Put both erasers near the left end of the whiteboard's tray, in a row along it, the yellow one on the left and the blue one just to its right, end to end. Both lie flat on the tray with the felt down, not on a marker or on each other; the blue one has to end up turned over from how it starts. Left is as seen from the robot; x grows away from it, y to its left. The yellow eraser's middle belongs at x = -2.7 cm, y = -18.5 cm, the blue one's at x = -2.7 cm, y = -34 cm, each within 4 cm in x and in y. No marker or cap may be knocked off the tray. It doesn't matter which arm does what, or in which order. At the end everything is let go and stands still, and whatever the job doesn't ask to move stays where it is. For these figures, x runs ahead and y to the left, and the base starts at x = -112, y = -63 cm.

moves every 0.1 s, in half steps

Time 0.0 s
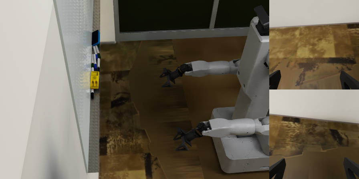C546 R547964718421561500490486599089e699934722 L563969576424564488495512599089e713934593 E500527

B504502500
B509504500
R500500496 B513506500
B517508500
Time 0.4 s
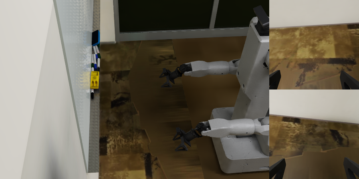C546 R546964717421561500490486599089e698934721 L562969575424564488495512599089e711934592 E500527

B518509500
B518509500
B518509500
B518509500
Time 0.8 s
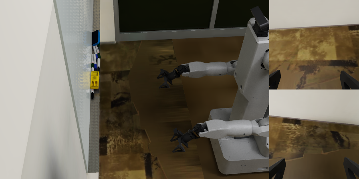C546 R541964715421561500490486599089e693934719 L558969573424564488495512599089e707934590 E500527

B518509500
B518509500
B518509500
B518509500
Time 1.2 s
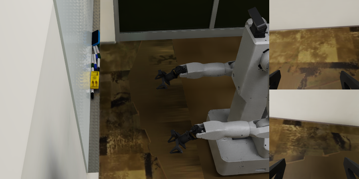C546 R537964713421561500490486599089e689934716 L553969570424564488495512599089e703934588 E500527

B518509500
B518509500
B518509500
B518509500
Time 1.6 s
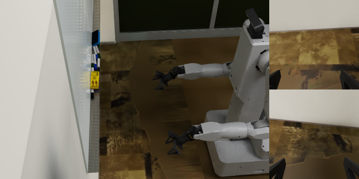C546 R533964711421561500490486599089e685934714 L549969568424564488495512599089e698934586 E500527

B518510500
B518510500
B518510500
B518509500
